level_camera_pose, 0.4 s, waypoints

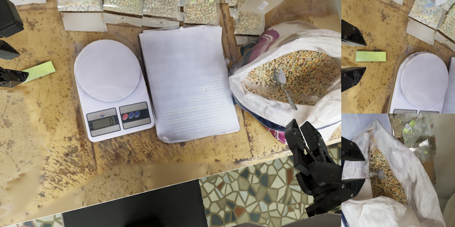R 469 562 65, 7 52 85, 99 4 -11, 33. L -145 624 177, 36 92 18, 44 0 -90, 40. Camera 712, 27 95 14, 96 -27 0
R617640266507552585599504489033 L464656294536592518544500410040

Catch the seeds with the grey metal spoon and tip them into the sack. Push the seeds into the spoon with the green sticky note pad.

done
